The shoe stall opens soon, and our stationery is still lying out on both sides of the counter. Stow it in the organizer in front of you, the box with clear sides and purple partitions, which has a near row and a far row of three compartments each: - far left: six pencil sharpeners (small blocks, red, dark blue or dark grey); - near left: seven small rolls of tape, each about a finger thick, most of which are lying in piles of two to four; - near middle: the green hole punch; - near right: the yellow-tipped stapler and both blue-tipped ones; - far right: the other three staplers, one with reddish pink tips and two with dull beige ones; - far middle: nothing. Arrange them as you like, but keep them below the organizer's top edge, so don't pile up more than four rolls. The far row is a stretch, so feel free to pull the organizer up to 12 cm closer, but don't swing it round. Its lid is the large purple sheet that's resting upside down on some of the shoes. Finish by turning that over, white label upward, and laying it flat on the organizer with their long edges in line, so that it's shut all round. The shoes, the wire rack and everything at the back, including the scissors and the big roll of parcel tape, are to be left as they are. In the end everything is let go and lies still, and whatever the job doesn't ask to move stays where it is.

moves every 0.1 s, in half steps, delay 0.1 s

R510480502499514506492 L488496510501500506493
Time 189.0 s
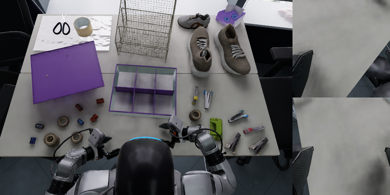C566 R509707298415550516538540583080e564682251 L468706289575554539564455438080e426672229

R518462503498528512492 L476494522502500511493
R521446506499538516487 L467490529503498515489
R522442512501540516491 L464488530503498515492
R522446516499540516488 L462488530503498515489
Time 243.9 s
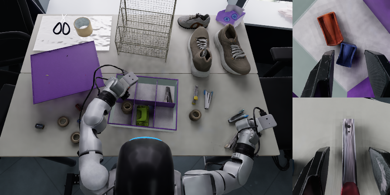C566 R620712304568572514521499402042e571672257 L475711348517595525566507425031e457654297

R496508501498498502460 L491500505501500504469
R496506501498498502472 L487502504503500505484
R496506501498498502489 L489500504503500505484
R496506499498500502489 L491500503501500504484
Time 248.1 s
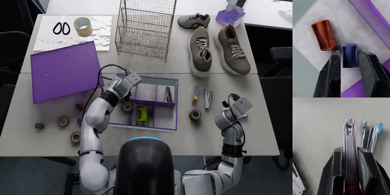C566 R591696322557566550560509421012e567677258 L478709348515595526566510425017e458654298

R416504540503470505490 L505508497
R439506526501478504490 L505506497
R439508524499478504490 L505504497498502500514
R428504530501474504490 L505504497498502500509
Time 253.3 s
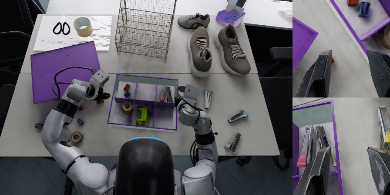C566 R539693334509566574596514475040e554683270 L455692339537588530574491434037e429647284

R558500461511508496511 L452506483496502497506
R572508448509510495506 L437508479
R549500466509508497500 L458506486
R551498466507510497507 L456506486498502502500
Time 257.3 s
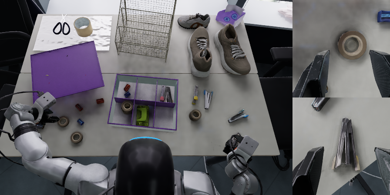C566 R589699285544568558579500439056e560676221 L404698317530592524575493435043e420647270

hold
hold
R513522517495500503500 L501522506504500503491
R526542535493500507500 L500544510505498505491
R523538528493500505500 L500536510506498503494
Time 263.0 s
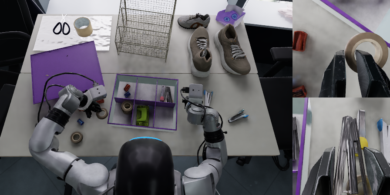C566 R545695337514571569599491489030e558676274 L454695322541591504540486409011e424646278

R446502529489488496490 L551488497505510495491
R437496536490484496490 L555488498507512495491
R423492547489482496490 L566488493507514493491
R450496532493488495490 L547488496505510495491
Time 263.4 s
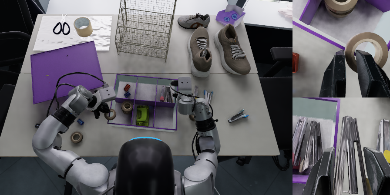C566 R536695342510575565599490496030e553673282 L461695322542591503534488407011e425646280

R452498530491488494490 L549488496505510495491
R443494537491486494490 L558488496507512495491
R450506530489490494490 L547514496507510497491
R476526512487496494490 L525538498506506501491
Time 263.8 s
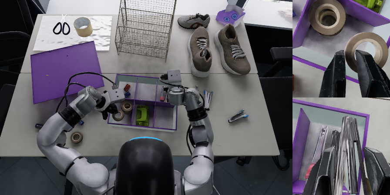C566 R527695347507579561599489503030e547668288 L469695320543590502528489405011e428648283

R493534503487502494490 L512552500505502505491
R489526504490502496490 L510554502505502505491
R489522506492500497490 L506552503507502505491
R491522505490500496490 L504550503507502505491
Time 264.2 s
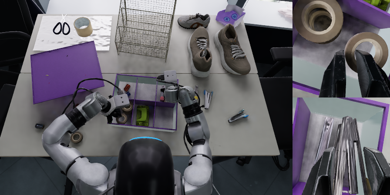C566 R526703347509585552599488503030e543667290 L471704320541591503527491404011e429652284

R491506506497498495514 L504530503506502503514
R493494507501498496507 L506512501502502500506
R492488509505498497500 L506500501
R499488508503498494500 L506496503
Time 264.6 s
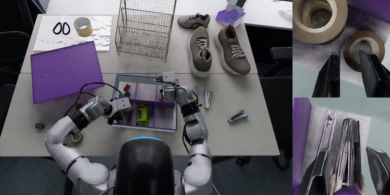C566 R525706346508587548599489503037e542666291 L471710320538592504527493404018e429655284

R499488508505498495500 L506496501
R499488508505498495500 L508494501
R497490506 L506494501
R497492506 L504496503
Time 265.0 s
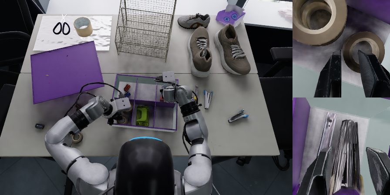C566 R526705347510587549599487503036e542666291 L472710319539592504527493404016e429655284

R495494503
R495468503508496501500 L500470502500500498500
R495442505516494503500 L500440502497500493500
R506438501519494505500 L498418500495500491500
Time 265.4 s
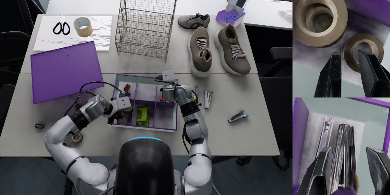C566 R526702348511584552599485503036e542666291 L472707320539592505526494404016e429654284

R521448498517496505500 L497416495494498491500
R527460495513498506500 L497420493494498491500
R536474492511498506509 L470450487493506493514
R549488488509500506509 L442478482495512493514
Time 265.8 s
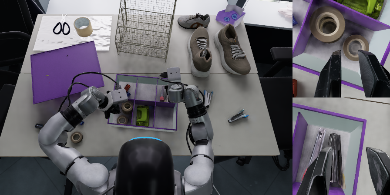C566 R530693348509579561599486503038e547666289 L471693321543590504526491404019e427647283

R551494489509500506506 L430496482497516495508
R549500488509502508508 L428508483499518496515
R553506487509504508507 L428514481499520496515
R559510486507504505500 L422516480501518496508
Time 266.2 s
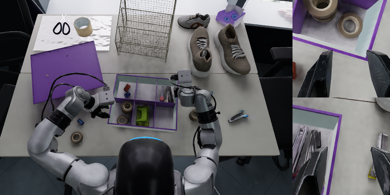C566 R540693346508576565599488502049e555668284 L459692317547588497517488402039e423645276

R561508486509506506500 L423516476502516498500
R562508484509506508500 L422514472504514501500
R560508482509506508500e545498453 L424514468504514501500
R560508482507508507500 L425514466506514501500
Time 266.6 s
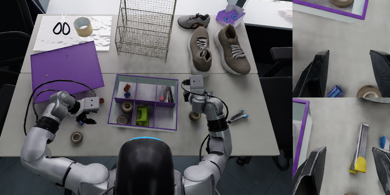C566 R552696342508574567600491497051e563669276 L444695312547588493506489401043e419645270

R558510480506508509500 L425514464506514501500
R552512481505506509500 L431512466506512503500
R541502487505506505500 L452506475504506501500
R534500492505506505500 L459504479502504500500
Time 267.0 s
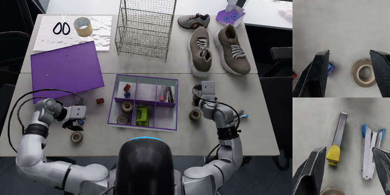C566 R560698339509573568600494494051e568669269 L434697307545589492499492400043e418644266

R532502489505506505500 L461504479500502500500
R537502488506506503500 L461504479502502500500
R532500489504506503500 L467502482
R528498493504506503500 L472502485500500500500
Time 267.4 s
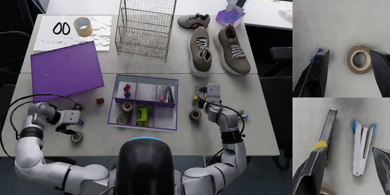C566 R565700337508572569600497491051e570668266 L429699304545589492495493400043e418644265

R526500492504506503500 L476502488
R526502492 L478502488500500500500
R523500494 L480504488
R523498494 L480502488
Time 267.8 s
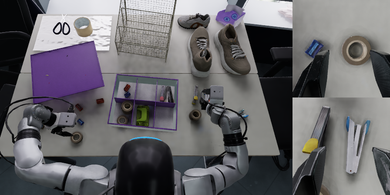C566 R567700336508571570599498490051e571668263 L425699302544590491492494400043e418645264

R524500492502506502500 L482502489
R521500494 L487502492
R515498497 L493502495
R513498496 L495500495
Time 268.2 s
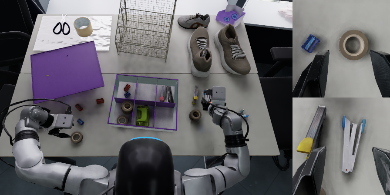C566 R569700336508571570599499489051e572668262 L423699301544590492492494400043e417645264

R513498496 L495500495
R511498496 L495500495
R509498497 L495500495
R506500499 L497500495
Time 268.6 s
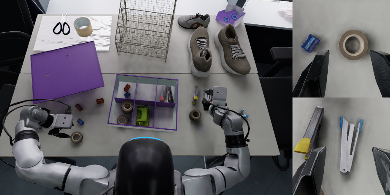C566 R570700335509570571599499488051e572668262 L423699301544589492493494400043e417645264

L496500497
hold
hold
hold
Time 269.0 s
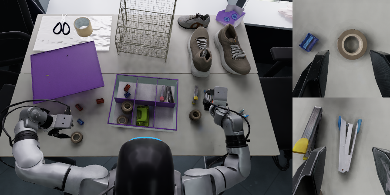C566 R570700335509570570599499487051e572668262 L422699300545589492494494400043e417646264

hold
R502526513502506500500 L507524505504502501484
R505552527504512501500 L515550509506502501484
R505556529504512501500 L515554509506502503491
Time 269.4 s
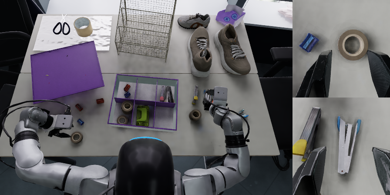C566 R571704337511570571599500484051e571670263 L424703301545589494494496400029e418647265

R504554521502506498500 L511552504
R502552514 L508550501
R496536510 L504536501
R495516505 L498518500
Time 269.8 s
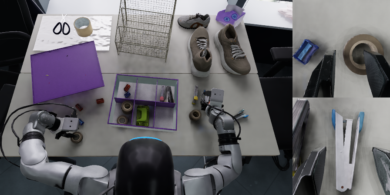C566 R572713339514569571598500480051e568673264 L425711302544589494494497400028e418650266

R493502503 L498506500
R491502503 L502504498
R491502503500498500460 L502504498500502500472
R491502503500498500460 L502504498500502500472
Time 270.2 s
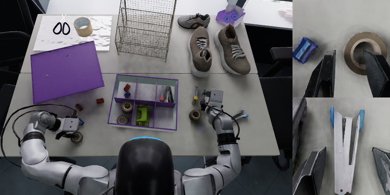C566 R572713340514569571598500481044e568674264 L425711302544590495494497400021e418651266

R494502501500498500463 L500504498500502500486
R494502501500498500476 L500502500500502500490
R496502499500498500476 L500502500500500500490
R498502500500500500476 L500502498498500500490
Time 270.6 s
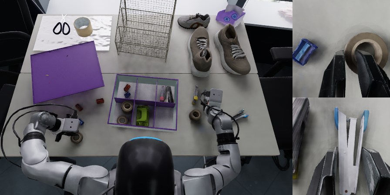C566 R571713340514569572598500481025e567674264 L425711302544589495493498400011e418651266

R496476499502500500490 L502482500
R498450498506500501490 L502460502
R496418497516498501490 L508434512
R503398496525500498490 L514414523
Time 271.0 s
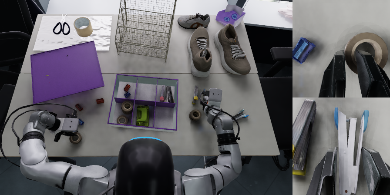C566 R570707339513567573598500482025e568673264 L425707302543590493493495400011e418649265

R498426498518500499490 L513440519
R500458502510500500490 L508470510
R504482503 L505488505
R506488501 L505490507505500497490
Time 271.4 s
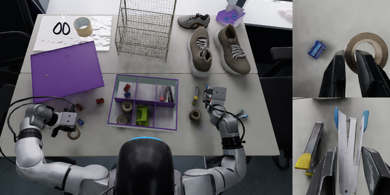C566 R570699339513562578599501483025e570671261 L426700303543590492493495400011e418645265

R506488503 L505490507505500497490
R508488503 L505490507505500497490
R506492503 L503492505
R504494501 L502494502
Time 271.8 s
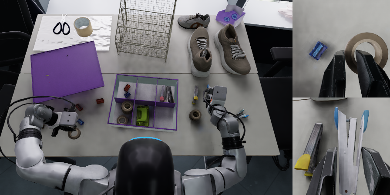C566 R570698339513561578598500483025e570671261 L426699304544590493493496400011e418645265

R502496500 L502496502
hold
hold
hold
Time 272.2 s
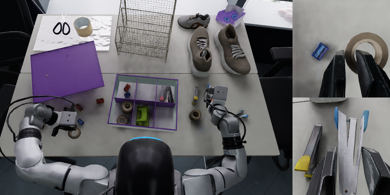C566 R570698339514561578598501482025e570671261 L426699304544589494493497400011e418645265

hold
R473496489501500504490 L522496512498498498490
R445494476501498506490 L546490524498494498490
R423492466500496510490 L565488532496492497490
R440494473501496508490 L549496521496494499490
R440494473501496508490 L545498520496494499490
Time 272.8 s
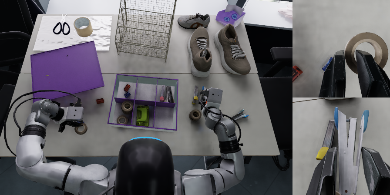C566 R562696336511560579598504483025e569674260 L434697308547588495496497400011e418644266

R434496470499498508490 L552496525496494499490
R419496465498496510490 L565492534496494497490
R440498473499496508490 L546494524
R438502471499494508490 L547496520498494500490
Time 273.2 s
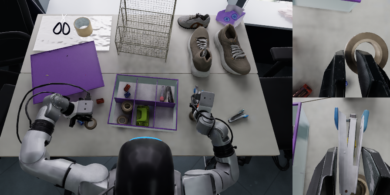C566 R550693331508559580598510484025e566678259 L445695313549587495500494400011e420645270

R431506467498496510490 L555494522498494500490
R415506465500494512490 L570492527498492500490
R436506472501494508490 L549496519498494502490
R436508472501494508490 L548498515500492502490
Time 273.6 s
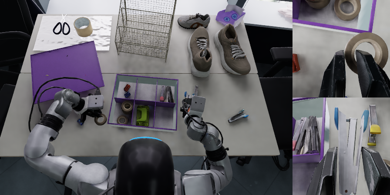C566 R540693327503558581598515485025e561683258 L455694317550586496504493400011e421647274

R428510469500494510490 L556498514502490500490
R415510465502494514490 L573494515502490500490
R438508473501494508490 L555494510500492500490
R436508472501494508490 L555494510500492500490
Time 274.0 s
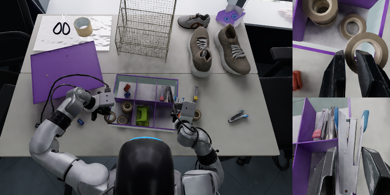C566 R528693322498557582597522487025e556687258 L464693319549587499510493401011e424648278

R428508471503494509490 L563494511500490498490
R439528475493498505490 L552514507502494502490
R469546482483504495490 L522536502503494507490
R488558488475506492490 L506550501503498509490
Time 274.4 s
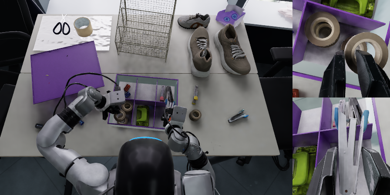C566 R521695319497558582596524486025e550690257 L471695320549587501515493401011e427649282

R490558490475504494490 L504554501502500511490
R491556492477504494490 L504550503504500511490
R493552495477504494490 L499546504504500511490
R491534494485502495514 L499530504503500507514
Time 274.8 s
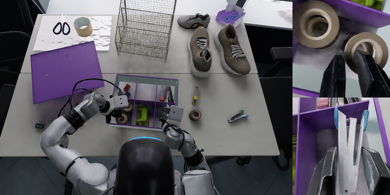C566 R522705319506569572596516477025e548691258 L472705320545589502517493402011e428653282

R487518494492498499507 L501514504503502505507
R485510491 L502506502
R492510490 L504502503
R492510490 L506500503
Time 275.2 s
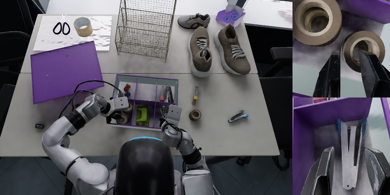C566 R521706319505571571596516477031e547691259 L471706319543590502518493402018e428654283

R490508490 L506500503
R491506494
R492504497
R494502497
